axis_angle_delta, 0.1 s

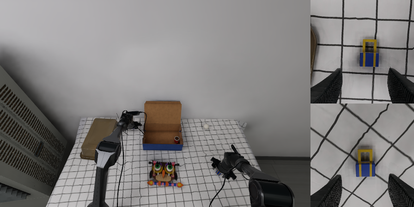R 233 -330 39, 5 -5 -100, -73 -68 0, 54. L 536 230 36, 32 4 -95, 12 -99 0, 54. Camera -67 48 936, 69 1 -73, 1 -100 0

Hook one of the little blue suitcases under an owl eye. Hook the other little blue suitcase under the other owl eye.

right position: 0.0 -0.1 -1.3; rotation: 0.12 0.99 -0.01 0.8; gripper: 5.5
left position: 0.7 0.2 -0.7; rotation: 0.08 -0.91 0.40 1.3; gripper: 5.4
